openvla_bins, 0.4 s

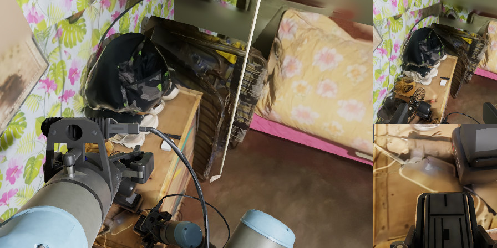R -143 393 1252, -51 18 84, 49 -74 46, 69. L -126 44 557, 0 -24 97, 100 0 0, 87. Camera 1313, 0 -52 -85

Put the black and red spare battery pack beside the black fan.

110 135 123 128 123 119 152 128 128 128 128 128 128 254
